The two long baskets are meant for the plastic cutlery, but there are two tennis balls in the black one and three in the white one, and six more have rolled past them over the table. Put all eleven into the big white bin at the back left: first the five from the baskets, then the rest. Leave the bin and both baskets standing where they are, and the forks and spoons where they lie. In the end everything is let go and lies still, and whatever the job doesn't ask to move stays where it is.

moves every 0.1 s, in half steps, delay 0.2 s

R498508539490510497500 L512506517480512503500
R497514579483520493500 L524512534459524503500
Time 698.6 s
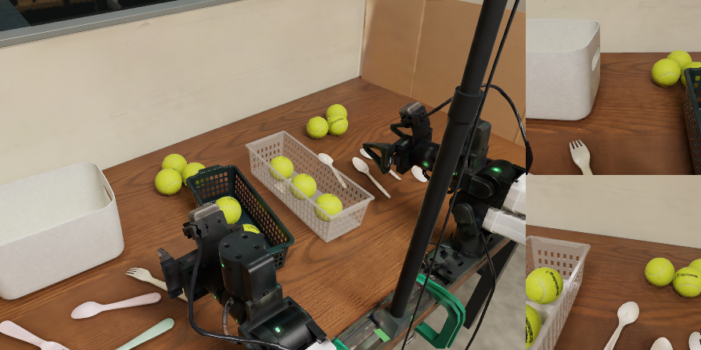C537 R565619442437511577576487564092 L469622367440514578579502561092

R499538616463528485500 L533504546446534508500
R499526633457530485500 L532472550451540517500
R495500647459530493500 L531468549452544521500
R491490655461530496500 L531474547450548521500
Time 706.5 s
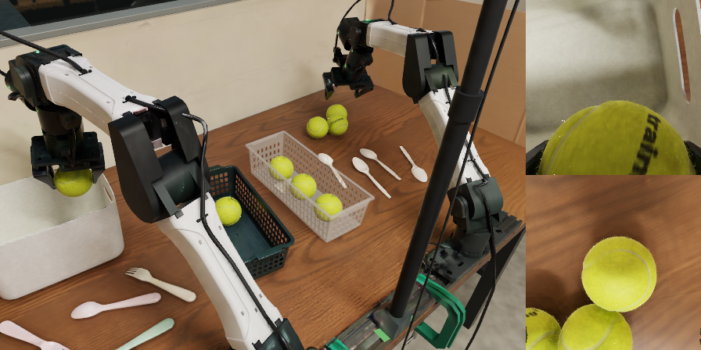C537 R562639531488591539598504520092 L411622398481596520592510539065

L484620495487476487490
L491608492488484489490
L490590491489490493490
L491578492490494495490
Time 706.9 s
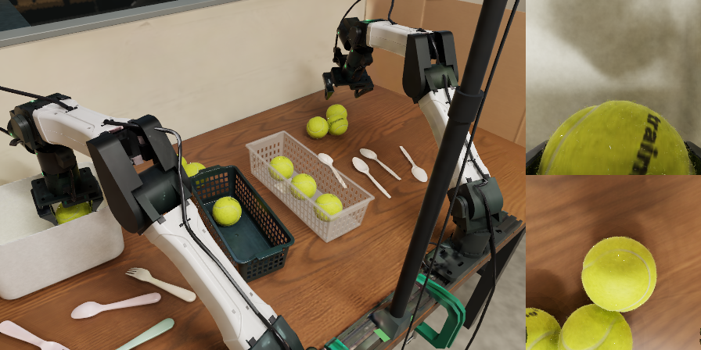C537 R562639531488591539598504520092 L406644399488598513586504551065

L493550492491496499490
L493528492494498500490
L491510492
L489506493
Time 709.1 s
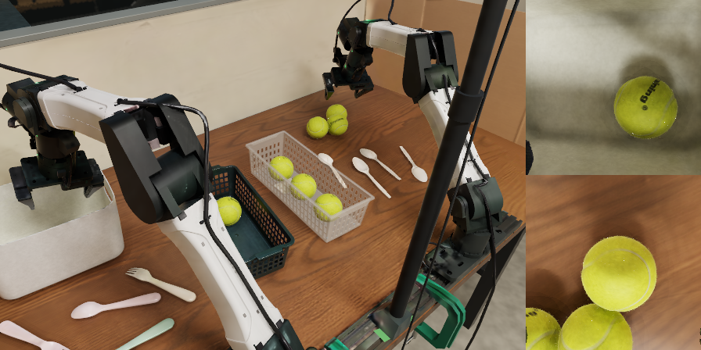C537 R562639531489591539598504520092 L405626395466592520583519553092

L515482493498508505500
L515498495496506501500
L514492497497506503500
L513490500499506503500
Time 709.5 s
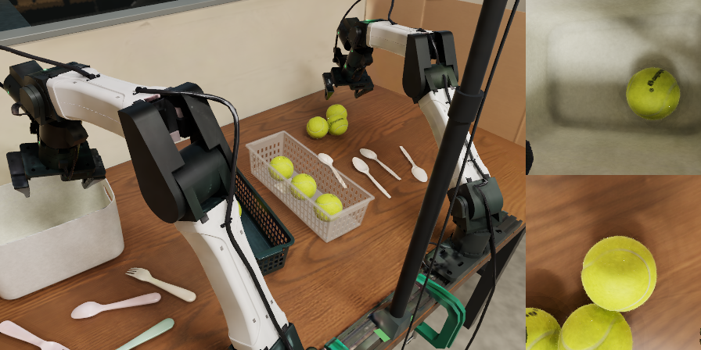C537 R562639531489591539598504520092 L407618392460589522582524552092

L510484499499506504500
L506482500
L505484502
L503492503
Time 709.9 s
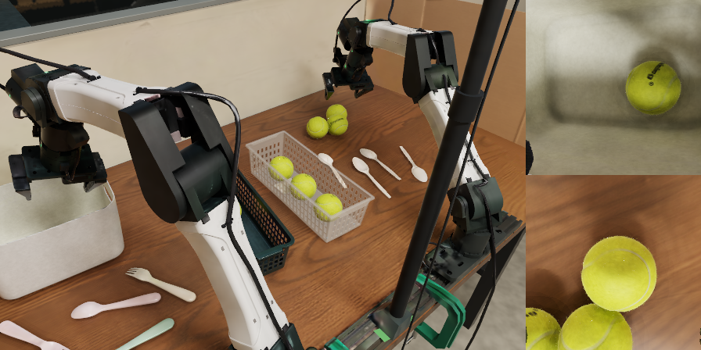C537 R562639531489591539598504520092 L408619391461589521583525550092

L503502503
L503504503
L501502504
L501502502
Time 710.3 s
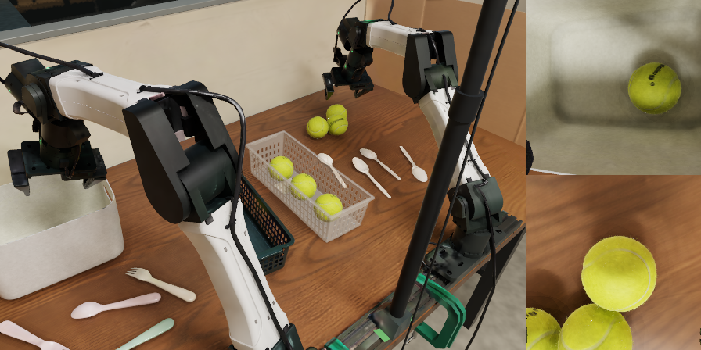C537 R562639531489591539598504520092 L408617391459589522583526549092

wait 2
L537506515495516498500
L574512530490532495500
L605512542485550493500
L617506547482560491500
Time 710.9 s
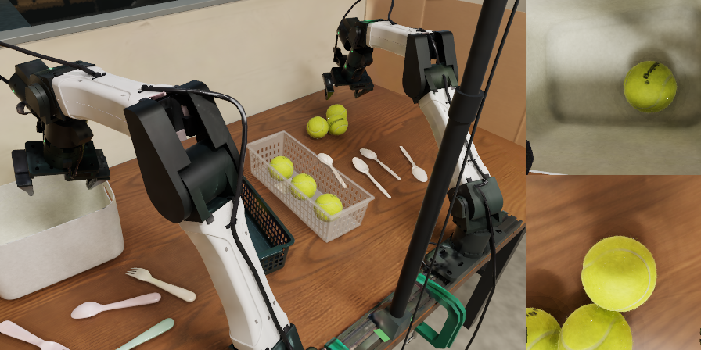C537 R562639531489591539598504520092 L411618393461589522585526546092

L615506541482566491500
L612510542482568491500
L611512540482570489500
L608512539482570489500
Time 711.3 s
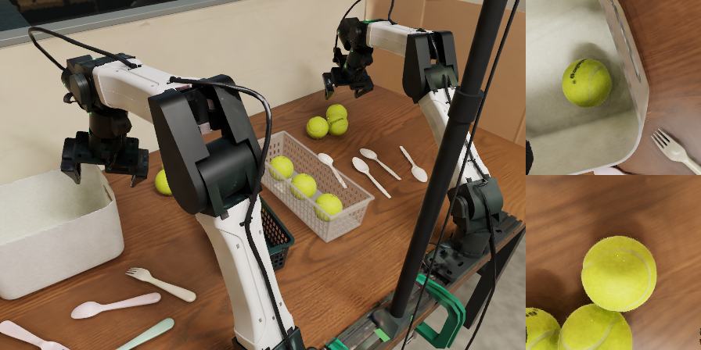C537 R562639531489591539598504520092 L429620400471593522595526515092

L605510540483572489500
L601508544485572488500
L597508549487572487500
L597514556487572487500
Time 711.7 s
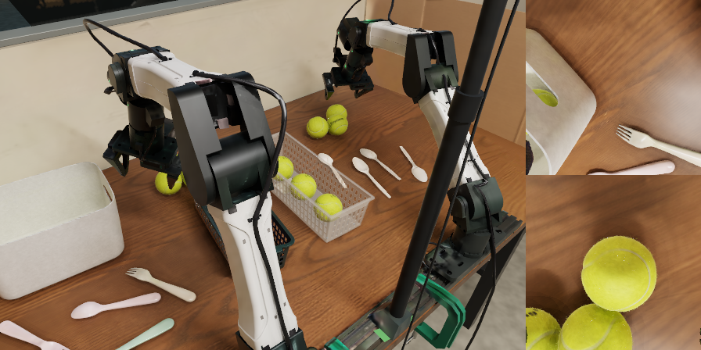C537 R562639531489591539598504520092 L448622405483597518595521477092

L599530555485572486500
L601536554485572486500
L600548553487570486500
L598558551487568486500
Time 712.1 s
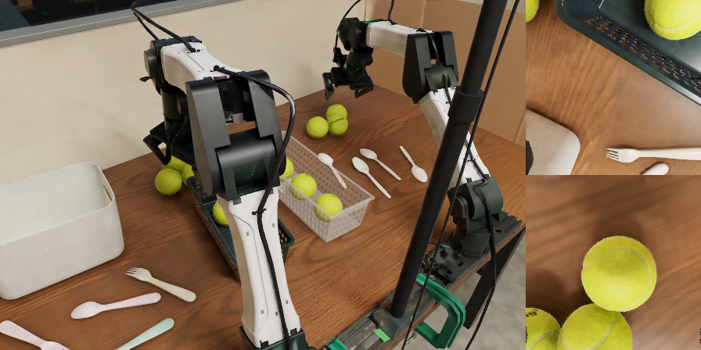C537 R562639531489591539598504520092 L464623412493599514580513442092

L572576539487556486500
L548590528489544485500
L523568513492526488500
L513550502492512490500
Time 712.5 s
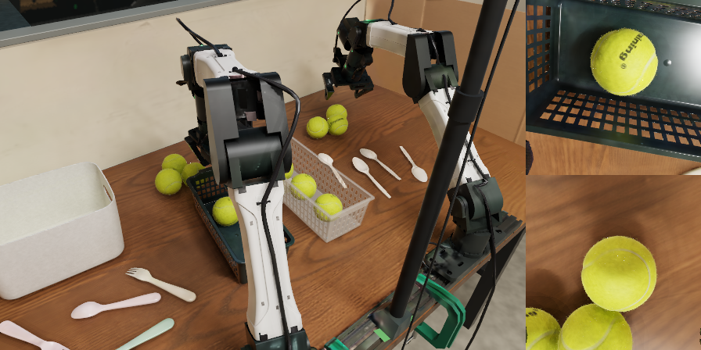C537 R562639531489591539598504520092 L478631419501600508556506418092

L512534498492506490500
L510530499494502489500
L510530499494502489500
L510528499494502489500
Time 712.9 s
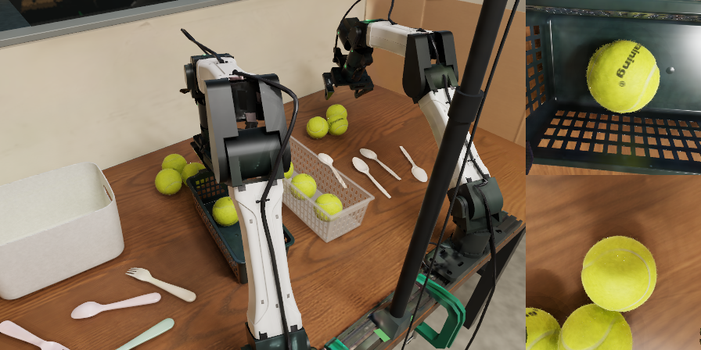C537 R562639531489591539598504520092 L479634419502600507550505414092

L508526499493500492500
L506518498496500495500
L502506499
hold
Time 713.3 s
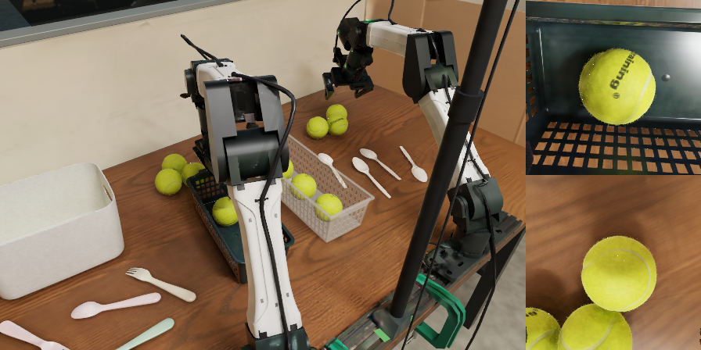C537 R562639531489591539598504520092 L481638419505600505549501413092

hold
hold
hold
hold
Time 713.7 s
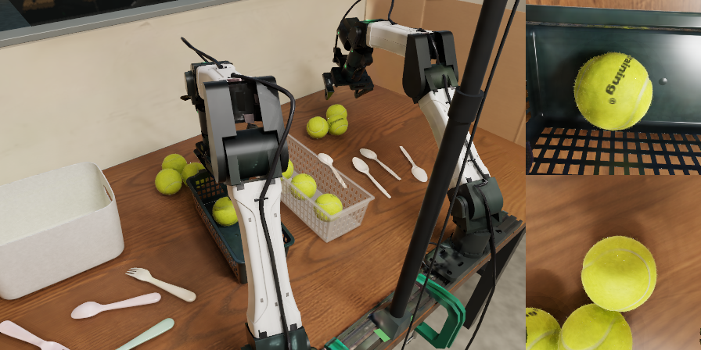C537 R562639531489591539598504520092 L481638419506600504549500413092

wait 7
L499534504
L503572508
L506594498
L509598490490498497500
L509590490490500497500
L511584490490500497500
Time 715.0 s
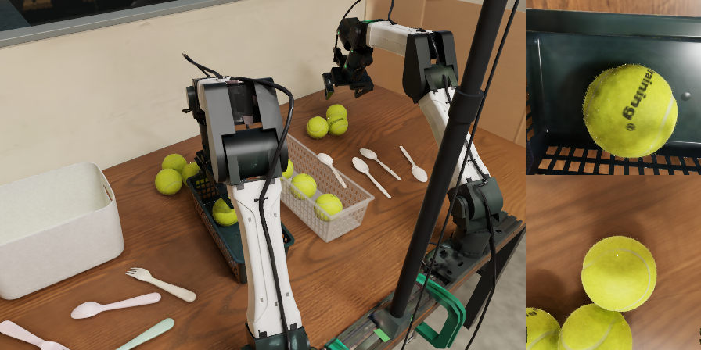C537 R562639531489591539598504520092 L480647422505600508549505413092

L511556490493500498500
L511536490493500498500
L509520490495498498500
L508518493
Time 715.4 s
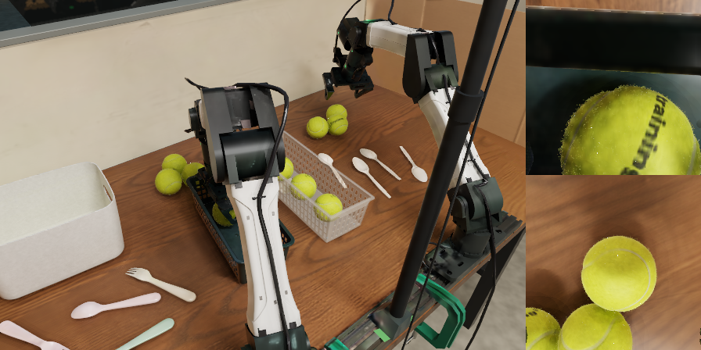C537 R562639531489591539598504520092 L480656421506600506549503413092

L508518493
L508518493
L508516493
L507512496
L504506499
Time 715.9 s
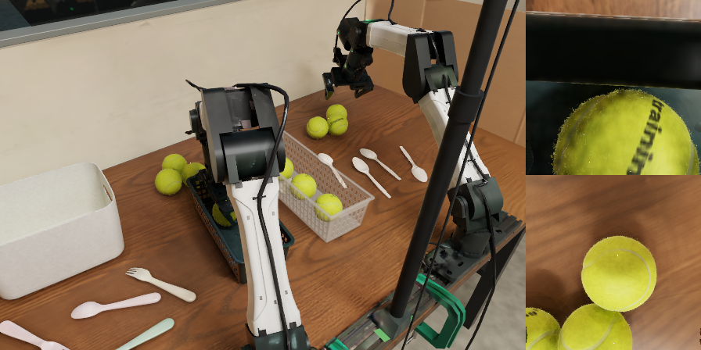C537 R562639531489591539598504520092 L481658421506600506549502413092

hold
hold
hold
L500500500500502500460
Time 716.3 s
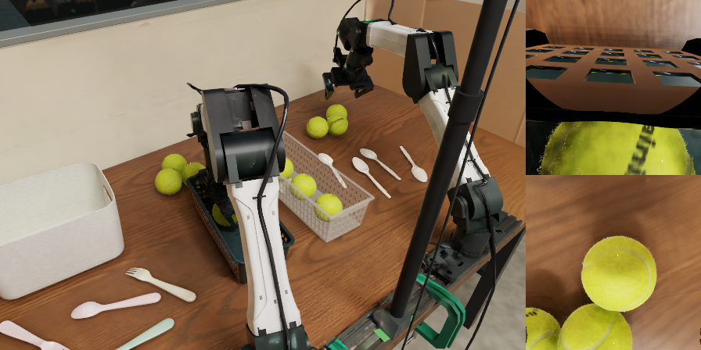C537 R562639531489591539598504520092 L482659420506600504550501413092

L500500500500502500460
L500500500500502500460
L500500500500502500460
L500500500500502500460
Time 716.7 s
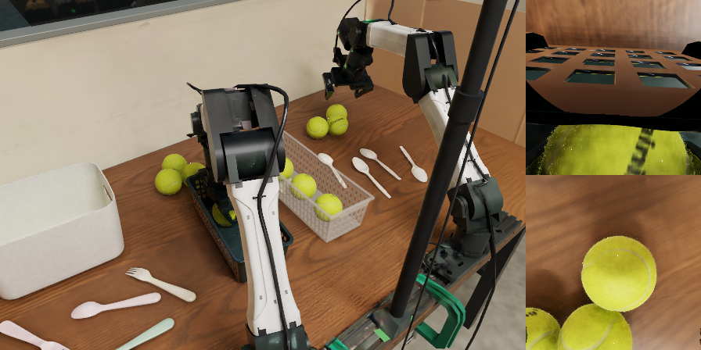C537 R562639531489591539598504520092 L482659420507600504550500413065

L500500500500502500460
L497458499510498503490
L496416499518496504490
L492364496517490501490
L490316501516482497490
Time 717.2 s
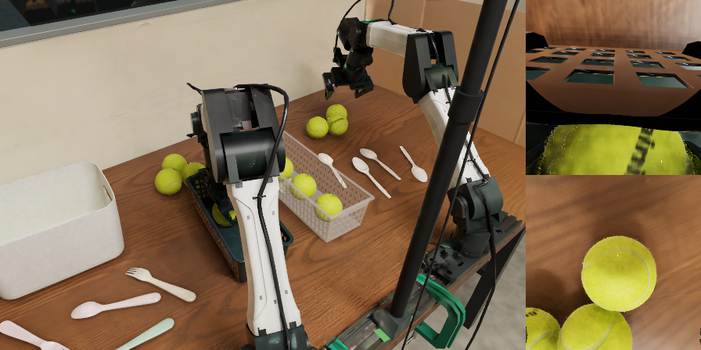C537 R562639531489591539598504520092 L482659420507600504550501413065

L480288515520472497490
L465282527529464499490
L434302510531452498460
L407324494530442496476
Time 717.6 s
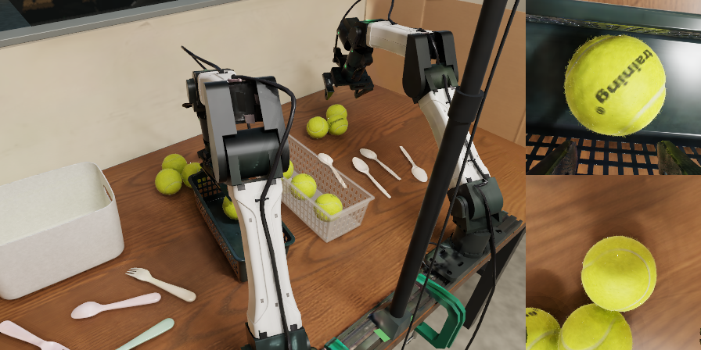C537 R562639531489591539598504520092 L482638418509600504555498417035

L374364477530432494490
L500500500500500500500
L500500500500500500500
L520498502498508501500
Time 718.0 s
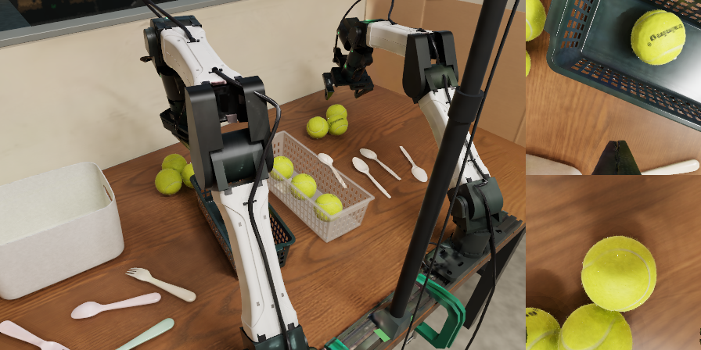C537 R562639531489591539598504520092 L468616417509598517576504435000

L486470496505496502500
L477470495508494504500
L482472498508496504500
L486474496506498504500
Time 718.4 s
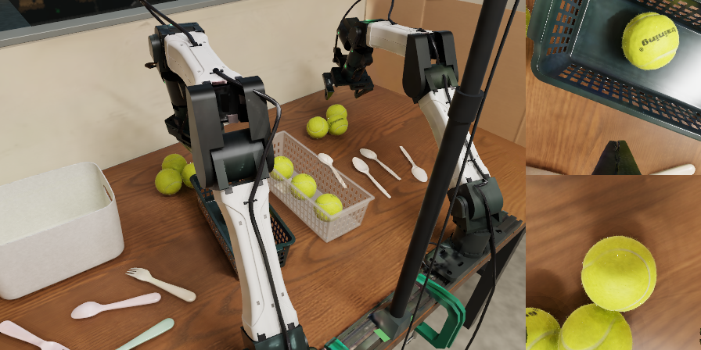C537 R562639531489591539598504520092 L471619418511598514573501432000

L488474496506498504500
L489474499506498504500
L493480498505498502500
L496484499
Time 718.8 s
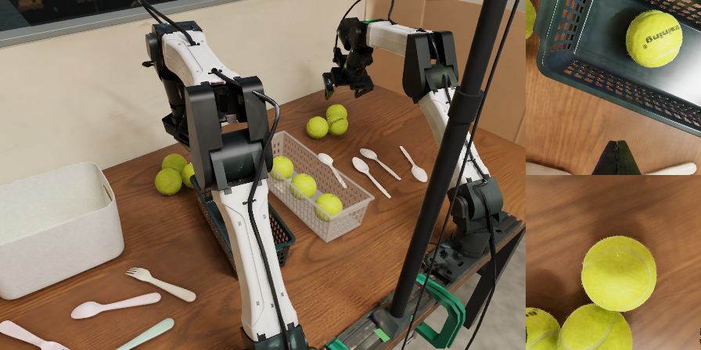C537 R562639531489591539598504520092 L470618418510598515574502433000

L497488499
L499488498
L500490500
L501490497
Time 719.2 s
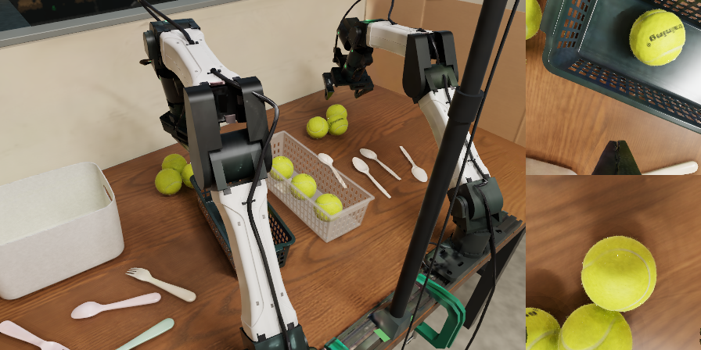C537 R562639531489591539598504520092 L469617418510598515574503433000

L501492497
L501496497
hold
L499504498
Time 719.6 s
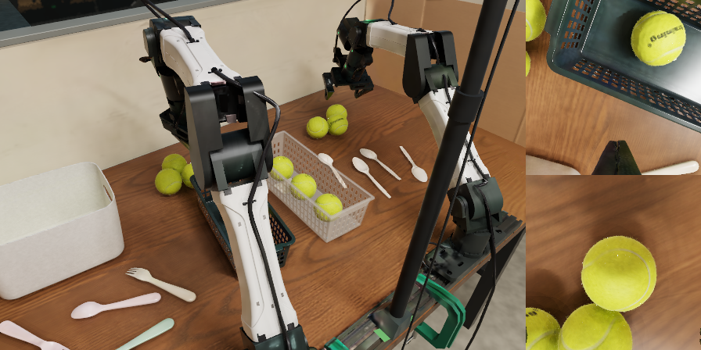C537 R562639531489591539598504520092 L469616418509598517574504433000

L499504498
L500504500
L521530506498514505540
L544554510494528508540
L562578508489544512540
L575586510488554515540
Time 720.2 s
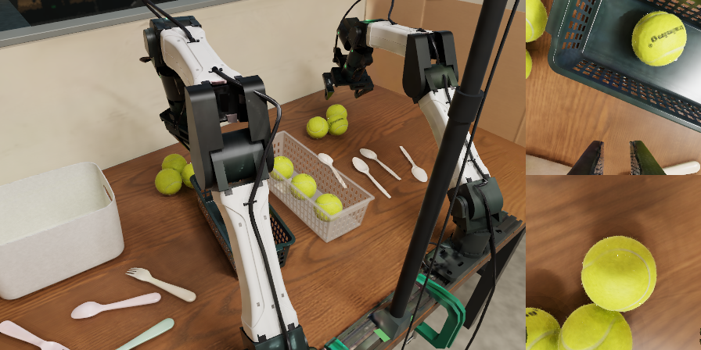C537 R562639531489591539598504520092 L470617418509598517573505432028

L562582508491550516540
L547574503493542515524
L527546497493528511509
L513524494494516508500
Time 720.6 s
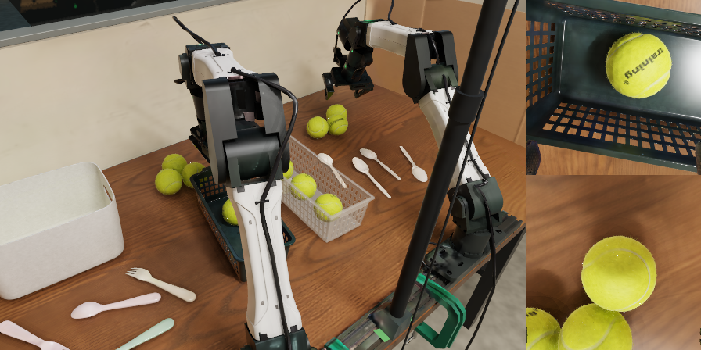C537 R562639531489591539598504520092 L481630421507599512555506416087

L505512496498510505500
L505512496497506503500
L505512496497506503500
L505512496
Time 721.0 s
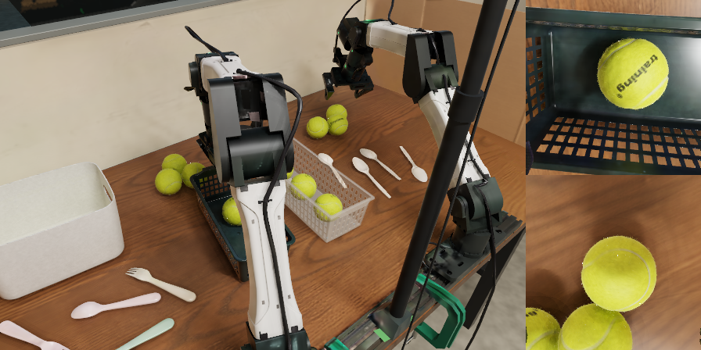C537 R562639531489591539598504520092 L483633421505599510548506413092

L506510498
L506506498
L502504499
hold
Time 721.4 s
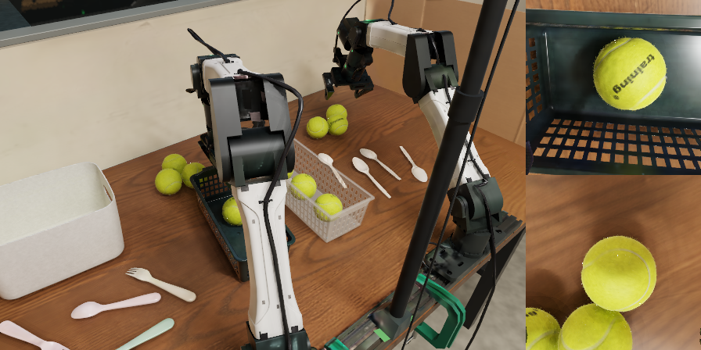C537 R562639531489591539598504520092 L483634420504600509546506412092

hold
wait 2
L511542502499500498500
L523586507497502497500
L527608499492502494500
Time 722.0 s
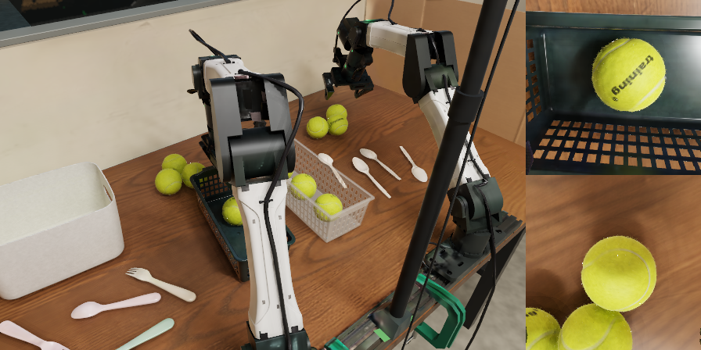C537 R562639531489591539598504520092 L483635421504599510546507411092

L524612496490500495500
L513608495490498495500
L509606490485496494500
L509578489487496494500
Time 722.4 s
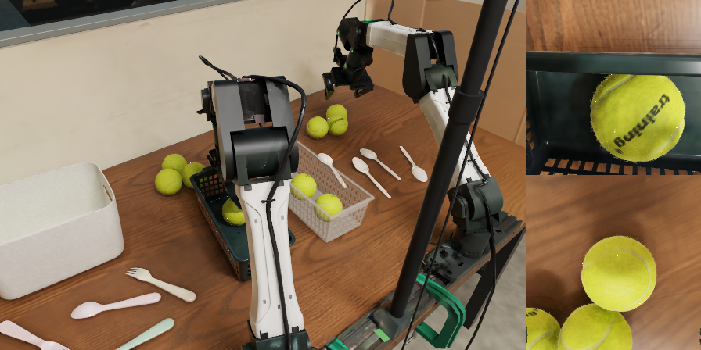C537 R562639531489591539598504520092 L486647423503599513543510410092

L507552489490496495500
L508536491490496495500
L506530494492496494500
L506530494492496494500
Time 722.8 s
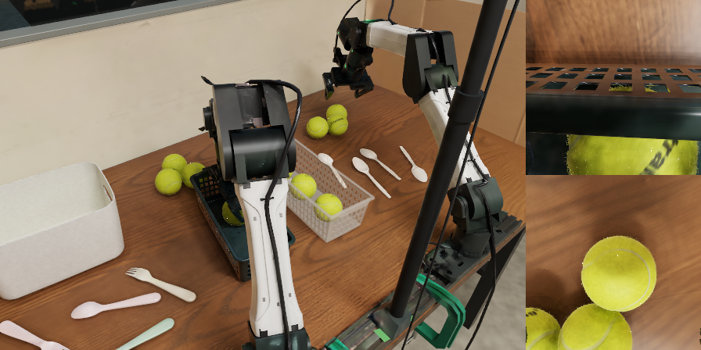C537 R562639531489591539598504520092 L486655422504599511543508410092

L506530494492496494500
L507526496492496496500
L506516498497496497500
L504504501
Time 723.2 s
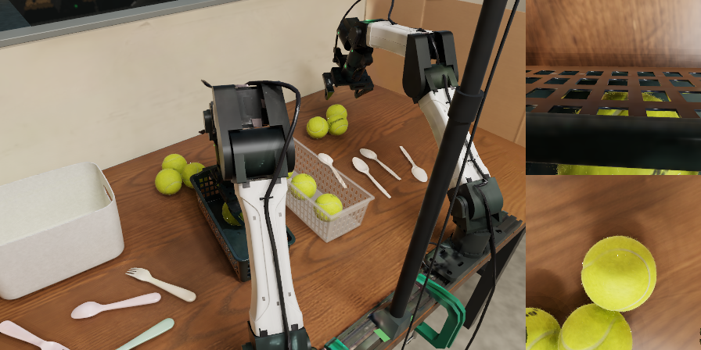C537 R562639531489591539598504520092 L487658422504600508543505410092

L503498501
hold
hold
hold
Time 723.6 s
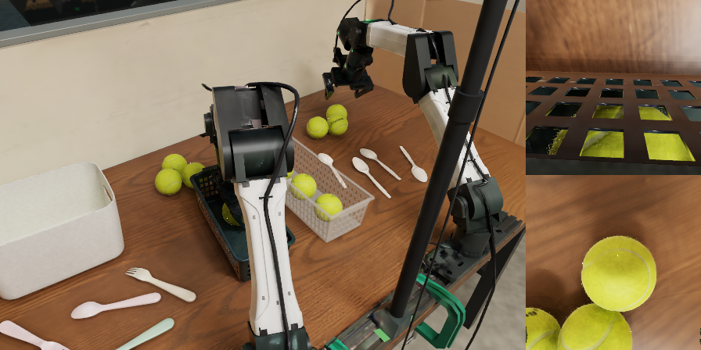C537 R562639531489591539598504520092 L487659421505600507545504411092

hold
L500498500500500500460
L500498500500500500460
L500498500500500500460
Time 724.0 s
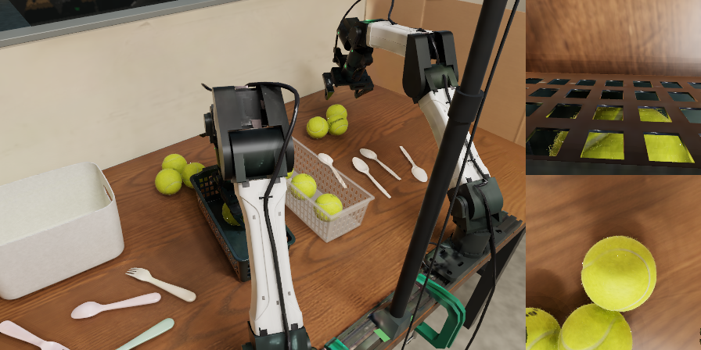C537 R562639531489591539598504520092 L487659421505600507545504411081

L500498500500500500460
L500498500500502500460
L500498500500500500460
L490478497507498502490
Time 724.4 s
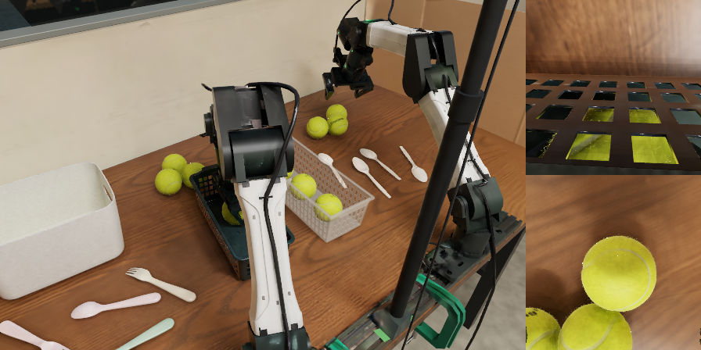C537 R562639531489591539598504520092 L487659421506600507545504411065

L483458493514496504490
L482426491515492501490
L484394495515490501490
L481360500514484497490
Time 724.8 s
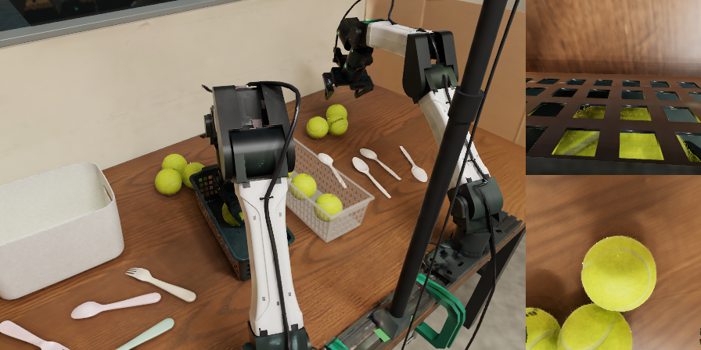C537 R562639531489591539598504520092 L487658420505599509545505411065

L480336509513480495490
L466316518519470494490
L453308516523462494490
L418326502528450495490
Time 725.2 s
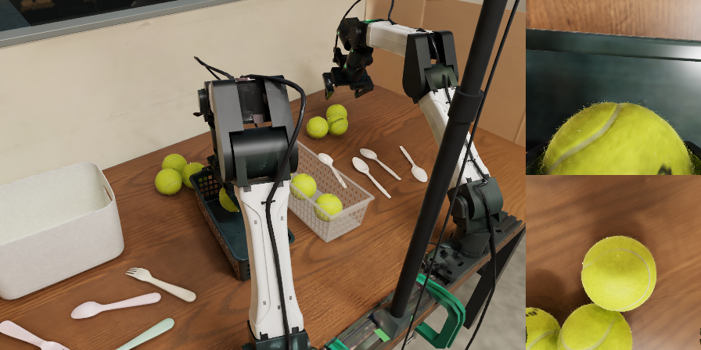C537 R562639531489591539598504520092 L486642417508600506551502414065

L389348491530440494490
L363388477527432493490
L353416472527428493490
L351440466527428491490
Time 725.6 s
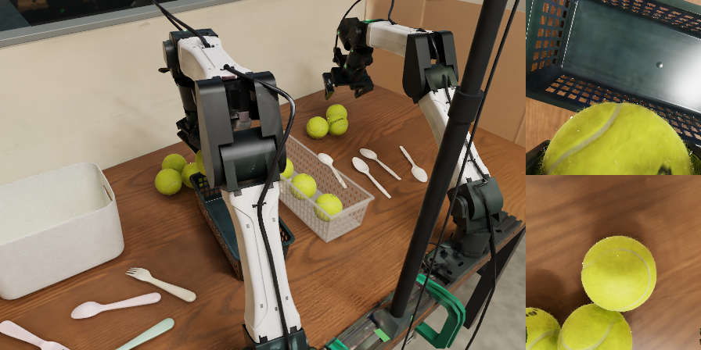C537 R562639531489591539598504520092 L473619417509598517572506431065

L353450465527428491490
L348454469529430492490
L345460472532430493490
L341472474531434492490
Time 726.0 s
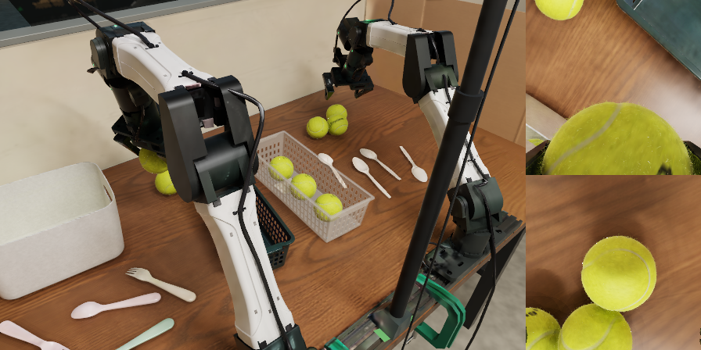C537 R562639531489591539598504520092 L448613410504596529593507465065

L342482471531436492490
L341486474534440495490
L342484471535442497490
L350508475534448495490
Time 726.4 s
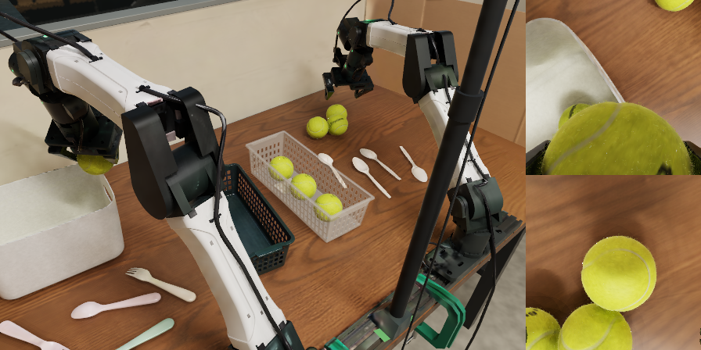C537 R562639531489591539598504520092 L421610404492590543600508502065

L355534477532452493490
L392582488522462484490
L423616497515470476490
L460632507512478475490
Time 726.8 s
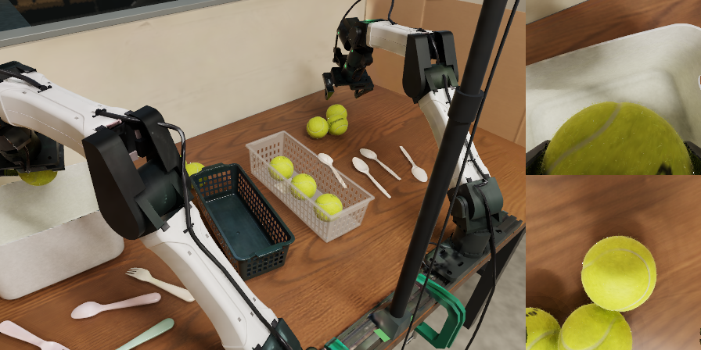C537 R562639531489591539598504520092 L395614400478581554595506530065

L487642511508484474490
L499630504503488478490
L499610503501494485490
L497588503501496491490
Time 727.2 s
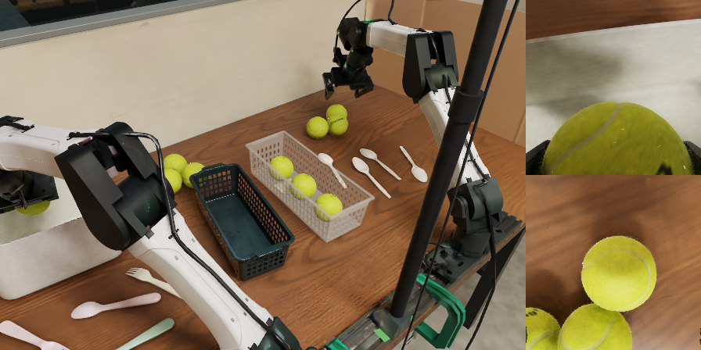C537 R562639531489591539598504520092 L388635402479580556591495541065

L497576503
L500552500
L501532496
L499514496
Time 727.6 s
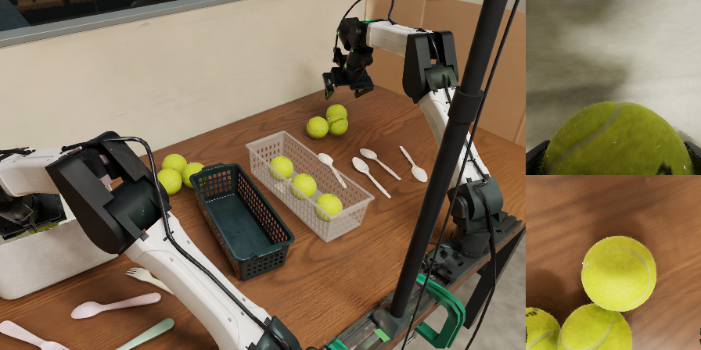C537 R562639531489591539598504520092 L387648403481580556590491543065

L497508499
L497510499
L497508499
L499510496
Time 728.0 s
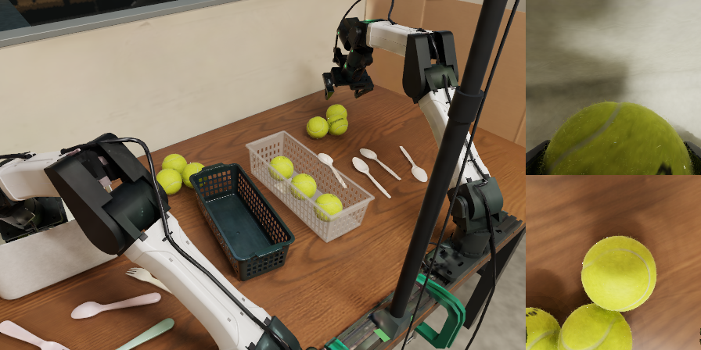C537 R562639531489591539598504520092 L387650403482581556590490543065

L499510496
L499506498500500500514
L500504500500500500514
L502502499500500500512
